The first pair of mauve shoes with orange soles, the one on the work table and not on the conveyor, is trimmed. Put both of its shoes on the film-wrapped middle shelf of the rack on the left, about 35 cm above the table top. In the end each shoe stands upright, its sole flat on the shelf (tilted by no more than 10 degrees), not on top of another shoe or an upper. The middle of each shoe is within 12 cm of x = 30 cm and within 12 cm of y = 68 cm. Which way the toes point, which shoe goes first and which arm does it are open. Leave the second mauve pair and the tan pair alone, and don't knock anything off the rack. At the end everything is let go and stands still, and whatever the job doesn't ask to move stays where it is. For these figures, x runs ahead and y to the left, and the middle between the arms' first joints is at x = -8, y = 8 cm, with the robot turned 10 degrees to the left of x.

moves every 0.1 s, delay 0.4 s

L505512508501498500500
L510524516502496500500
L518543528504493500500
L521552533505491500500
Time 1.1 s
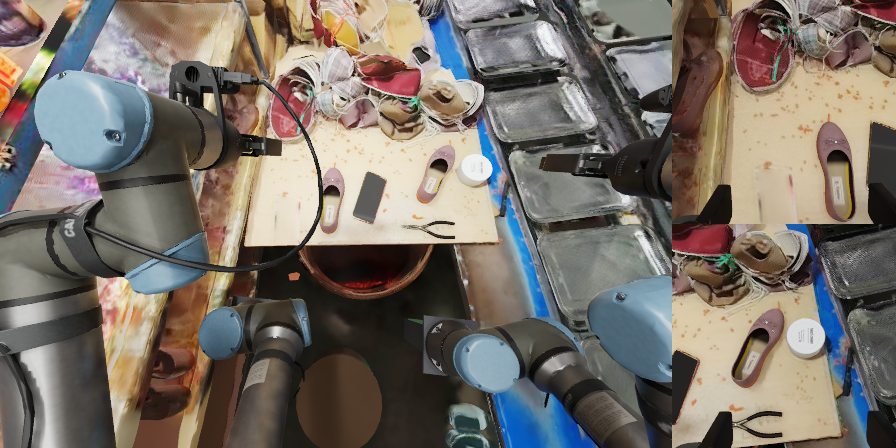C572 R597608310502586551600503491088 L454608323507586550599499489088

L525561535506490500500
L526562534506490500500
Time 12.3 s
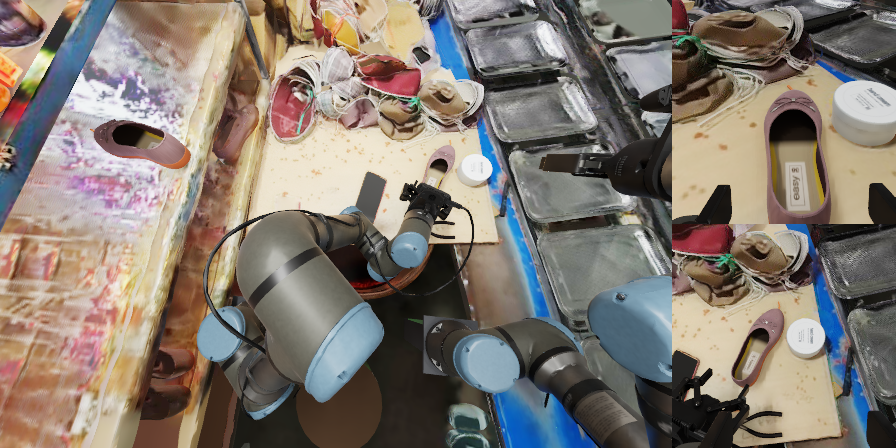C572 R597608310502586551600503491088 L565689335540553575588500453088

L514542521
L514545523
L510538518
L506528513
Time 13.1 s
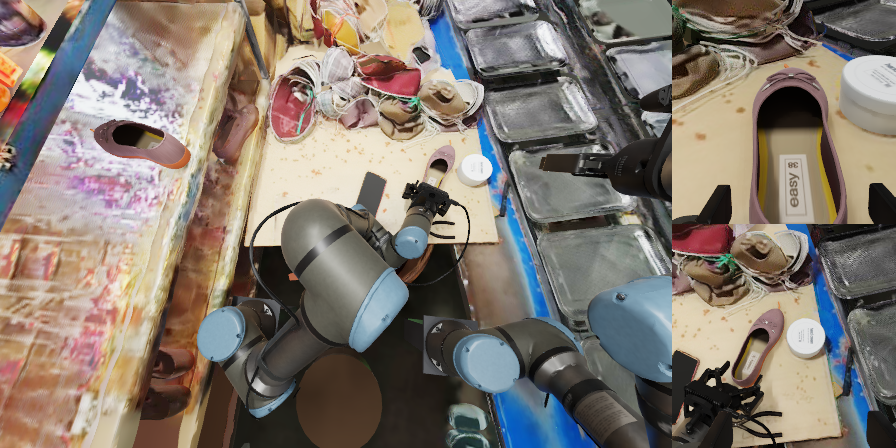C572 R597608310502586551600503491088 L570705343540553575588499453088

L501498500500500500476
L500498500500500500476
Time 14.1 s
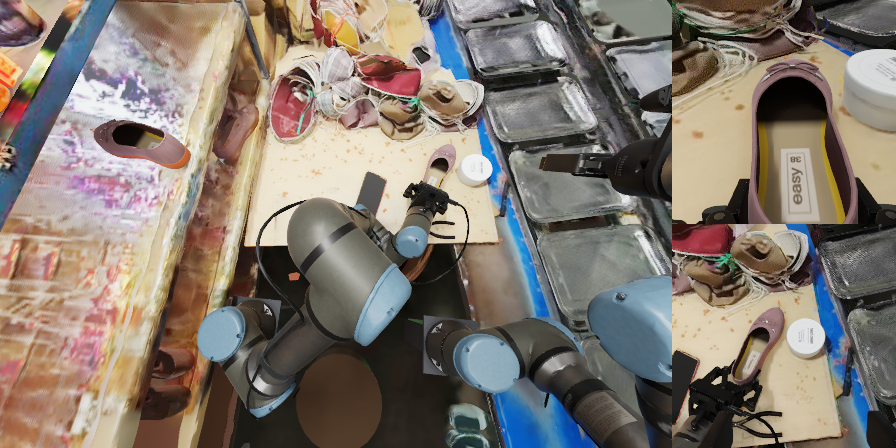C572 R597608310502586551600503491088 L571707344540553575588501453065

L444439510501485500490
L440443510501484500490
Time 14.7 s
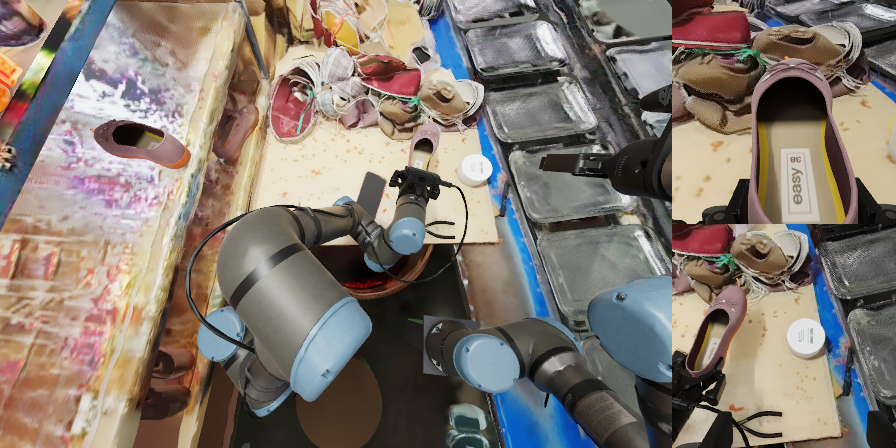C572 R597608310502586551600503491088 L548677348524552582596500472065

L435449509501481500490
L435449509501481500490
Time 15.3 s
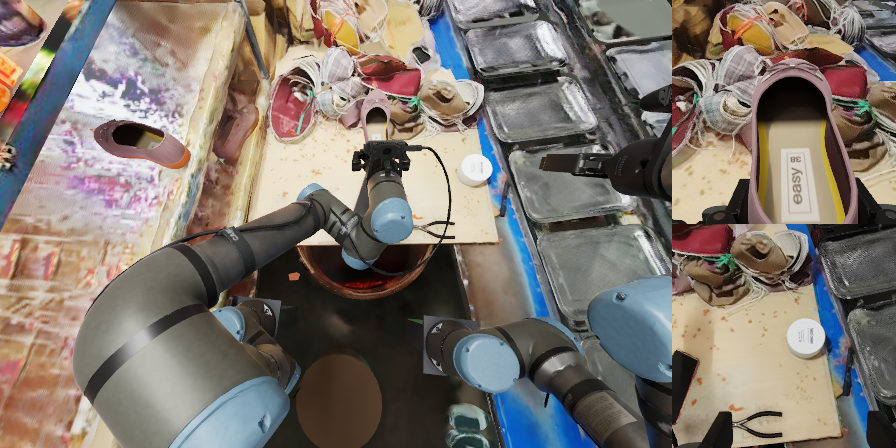C572 R597608310502586551600503491088 L517652352498551586600500502065

L431454509501477500490
L429458509501476500490
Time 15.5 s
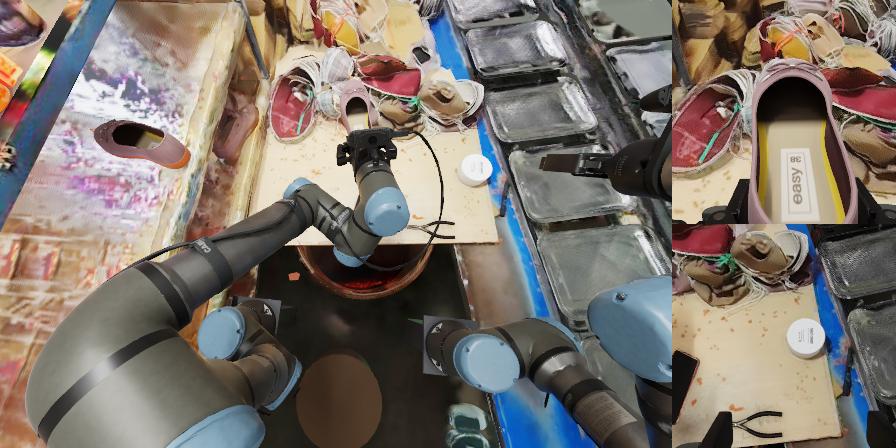C572 R597608310502586551600503491088 L506643353487550586599500514065

L427460509501475500490
L425466508501473500490
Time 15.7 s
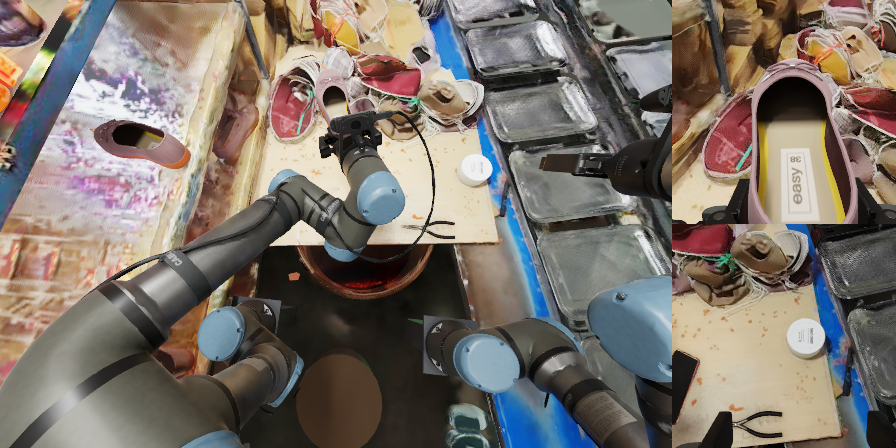C572 R597608310502586551600503491088 L494634354476550583596500527065

L423470508500472500490
L421477508500472499490
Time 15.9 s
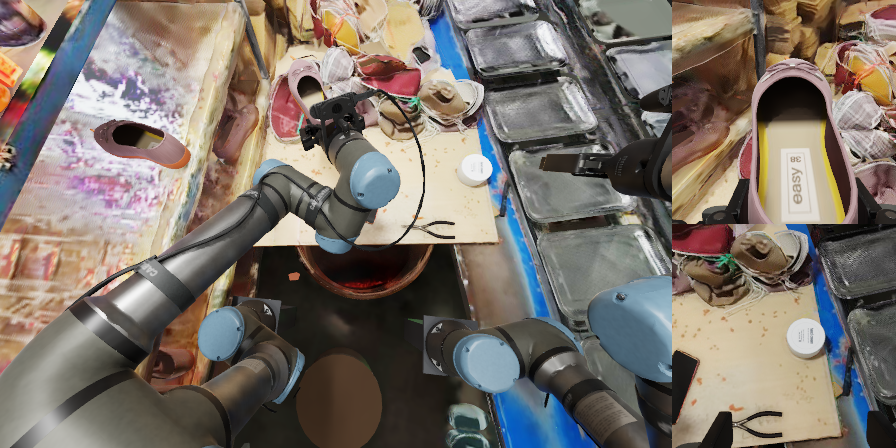C572 R597608310502586551600503491088 L481627356464550579591500541065

L420481509500472499490
L419488509500473499490
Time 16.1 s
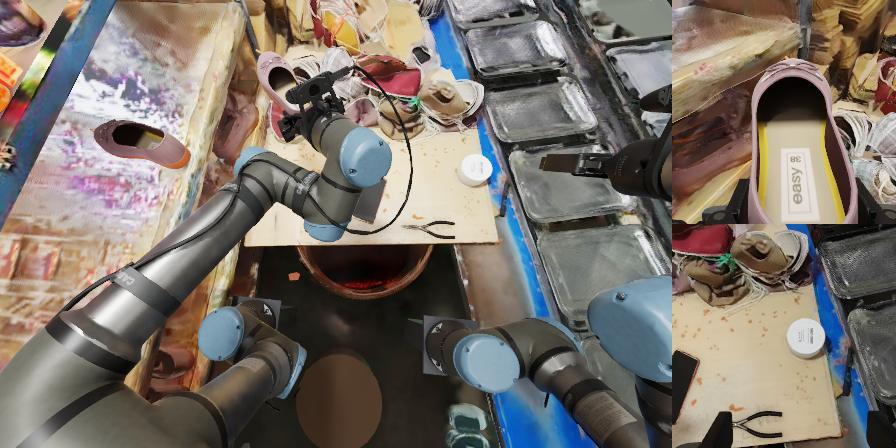C572 R597608310502586551600503491088 L468620357452549573584500555065

L419492510499474499490
L421501512499479498490
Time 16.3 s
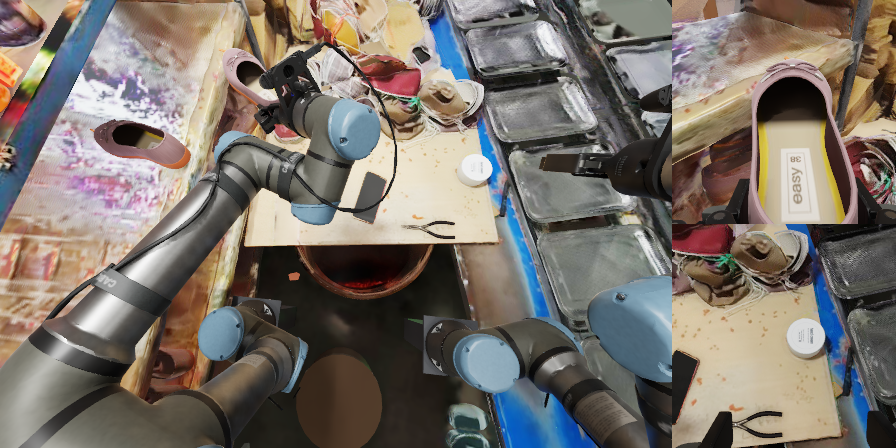C572 R597608310502586551600503491088 L454615359440550563573500568065

L422504515499482498490
L438508515499489498490
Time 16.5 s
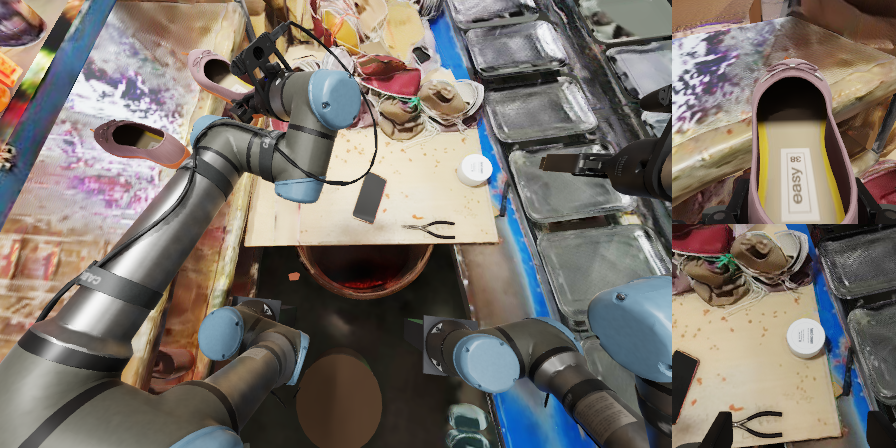C572 R597608310502586551600503491088 L440612360431550552560500580065

L452508514499493499490
L477505508
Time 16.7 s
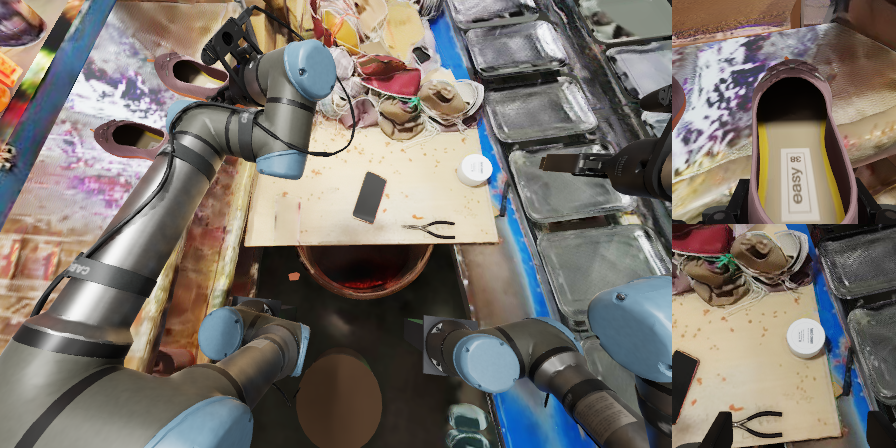C572 R597608310502586551600503491088 L425611362424551540547500588065

L489503504
hold
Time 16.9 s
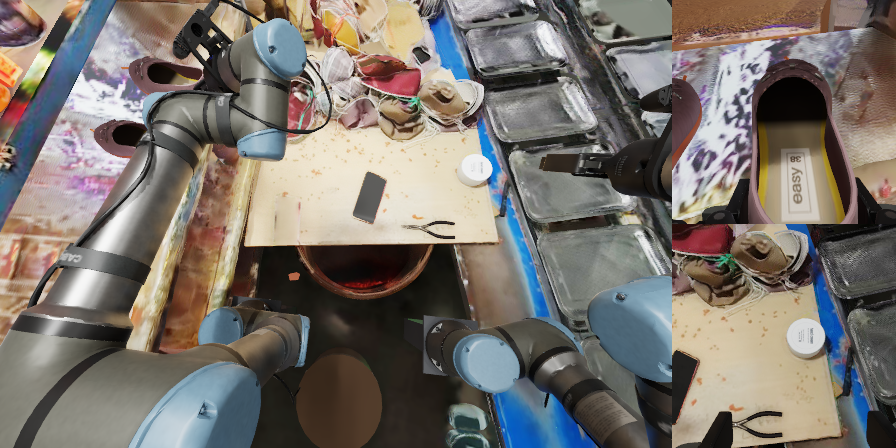C572 R597608310502586551600503491088 L412612364421552532537500593065

hold
L498506501500500499490
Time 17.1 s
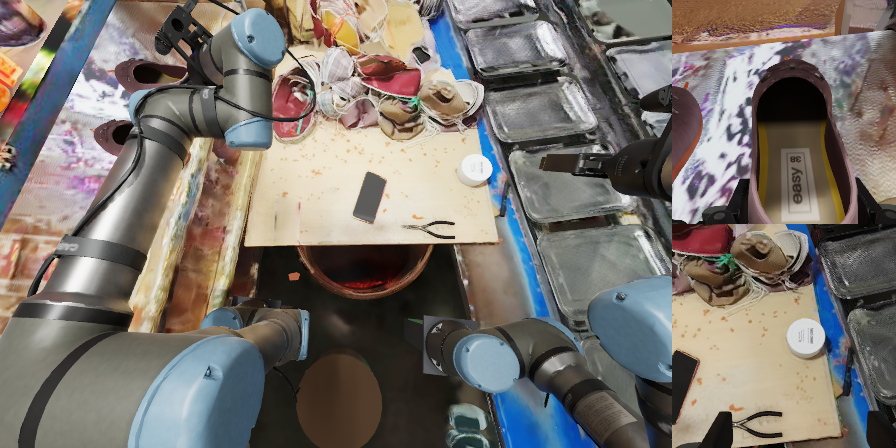C572 R597608310502586551600503491088 L405613366420553529534500594065

L496512502499500497490
L495513502499500496490
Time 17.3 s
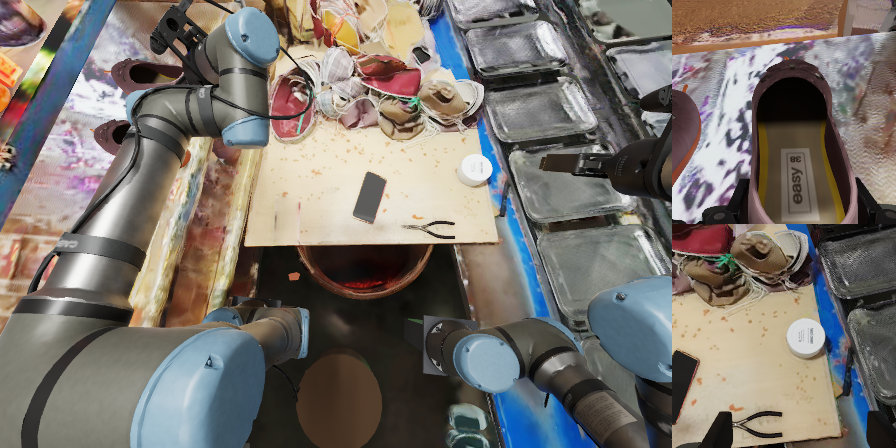C572 R597608310502586551600503491088 L403613367420553529534500594065

L496510502499500497490
L498505500499500499524
L499502500499500500524
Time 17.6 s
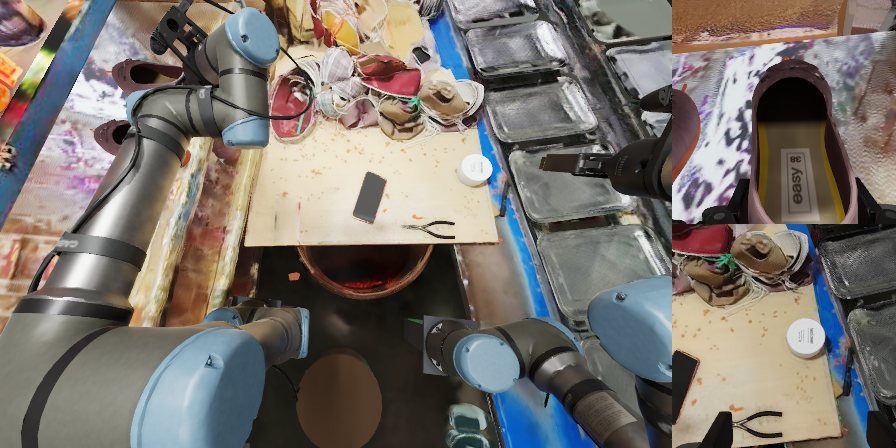C572 R597608310502586551600503491088 L403614367421554529534500594065

L500501500500500500524
L500500501500500500518
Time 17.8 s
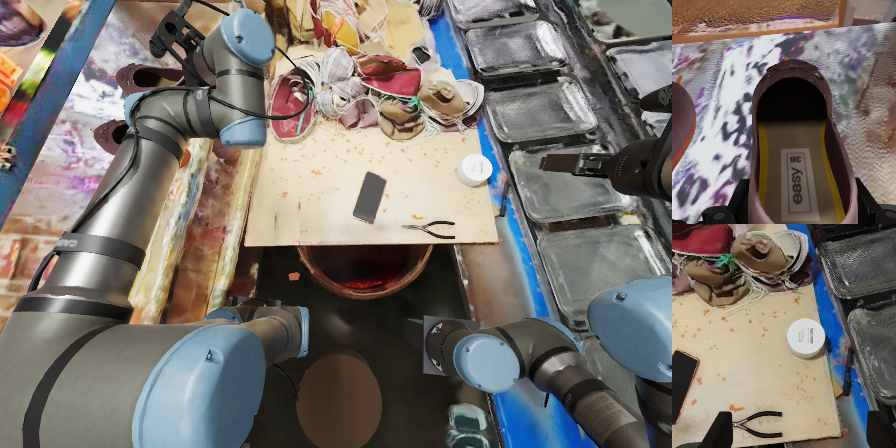C572 R597608310502586551600503491088 L402616367422556528534499594065

L500500501500500500506
hold
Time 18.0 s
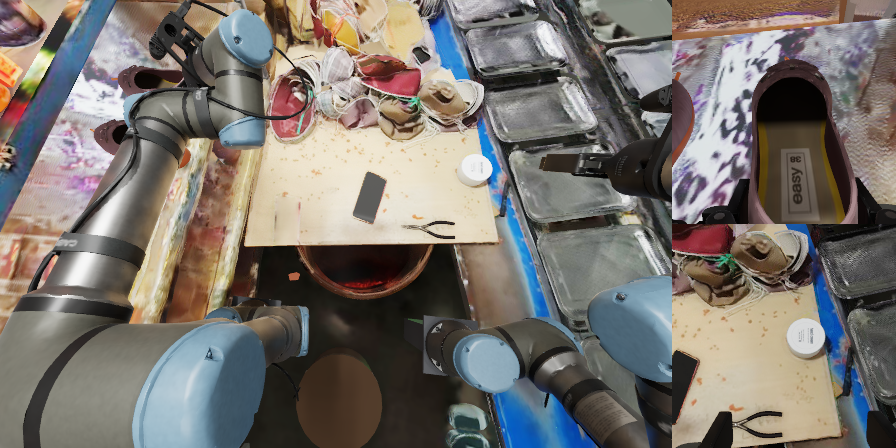C572 R597608310502586551600503491088 L402617367423557528534500594068

hold
L511498496
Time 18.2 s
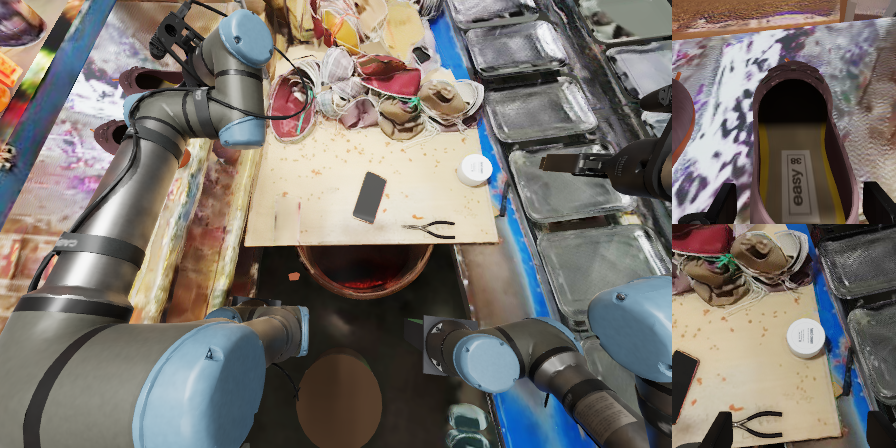C572 R597608310502586551600503491088 L402617367423557528534500594085

L522495492501500501500
L541491485
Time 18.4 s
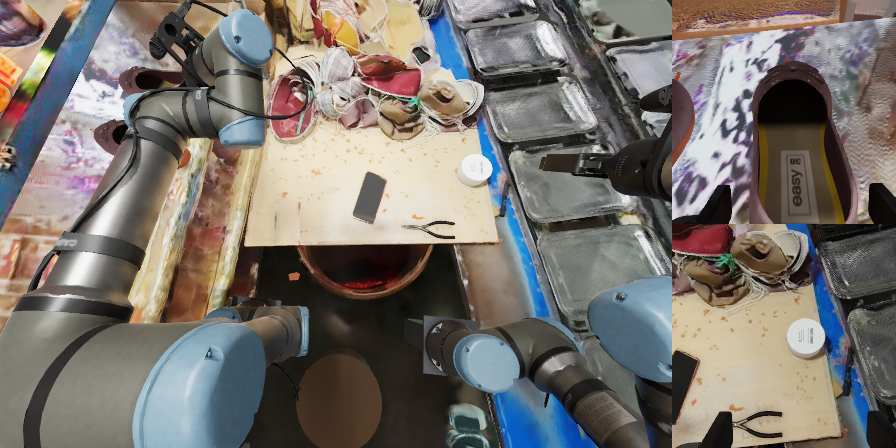C572 R597608310502586551600503491088 L402617367423557528534500594088

L550487481502500503500
L555486479
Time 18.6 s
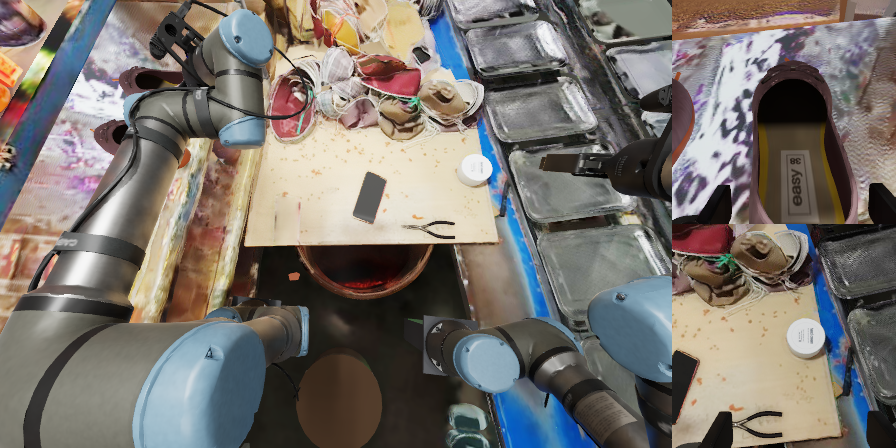C572 R597608310502586551600503491088 L402617367423557528534500594088

L553486480
L541489485
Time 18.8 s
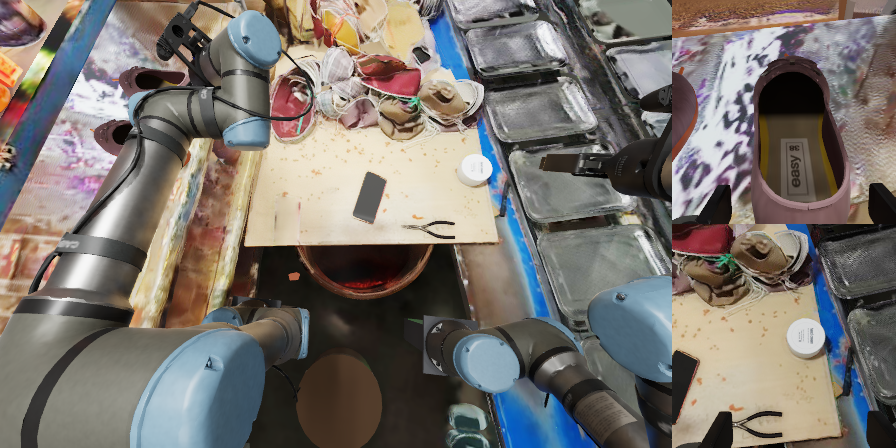C572 R597608310502586551600503491088 L407617365422556528534500594088

L532491488
L515496494
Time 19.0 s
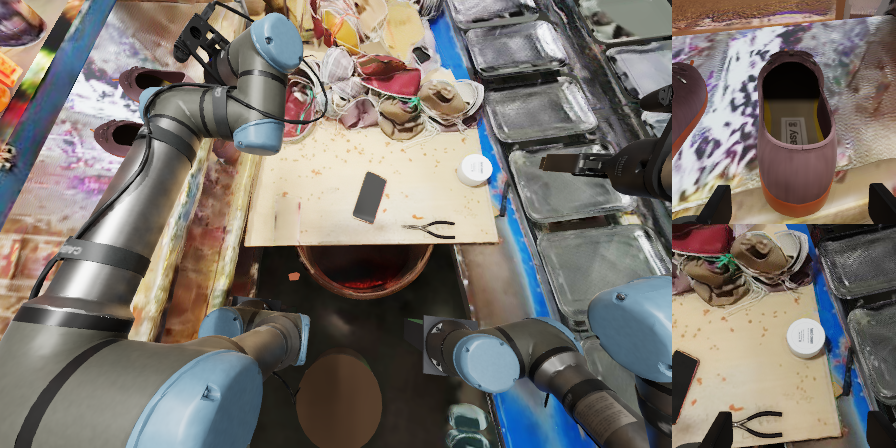C572 R597608310502586551600503491088 L416615362421555528534500594088

L507498498
hold
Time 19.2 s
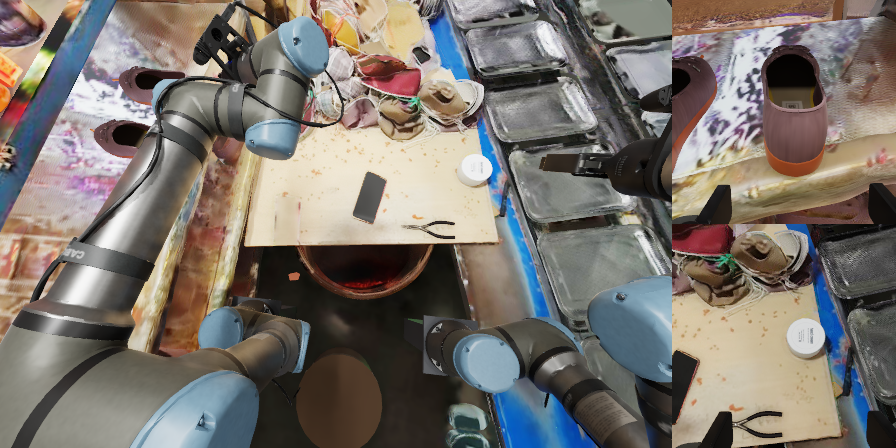C572 R597608310502586551600503491088 L425613359421554529534500594088

hold
hold
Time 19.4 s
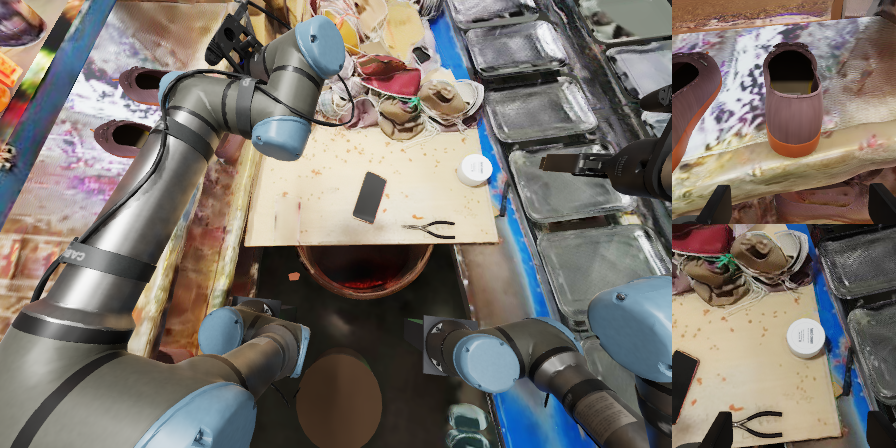C572 R597608310502586551600503491088 L430611357421554529534500594088

hold
hold
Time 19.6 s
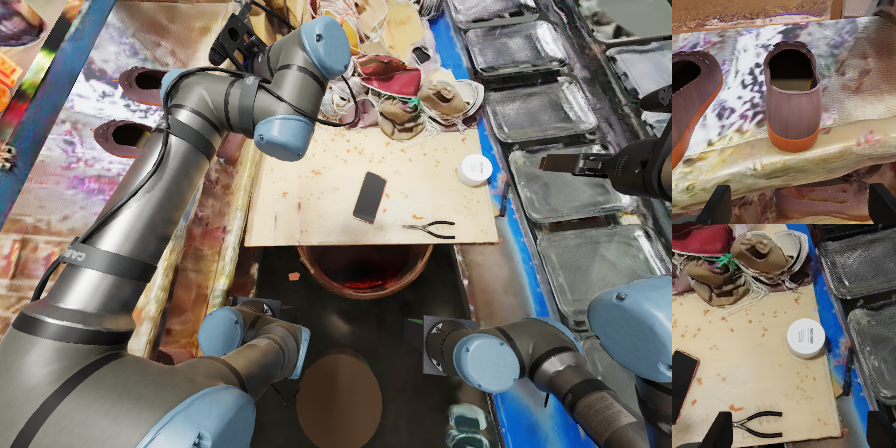C572 R597608310502586551600503491088 L431611357421554529534499594088

hold
hold
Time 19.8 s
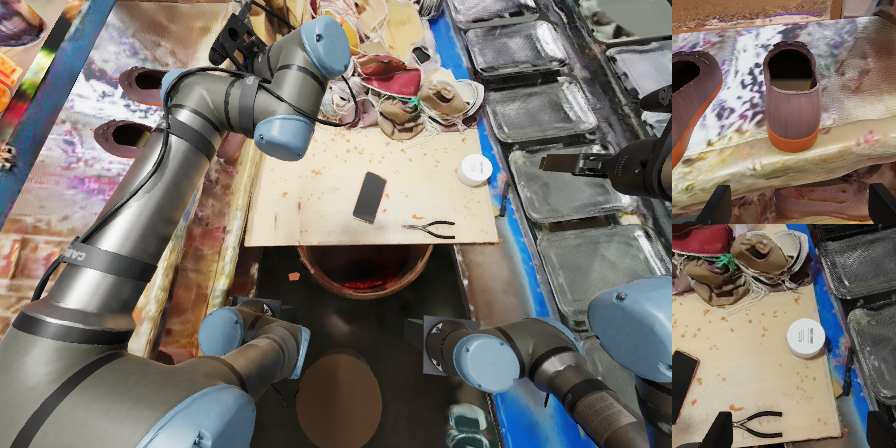C572 R597608310502586551600503491088 L431611357421554529534499594088

hold
hold
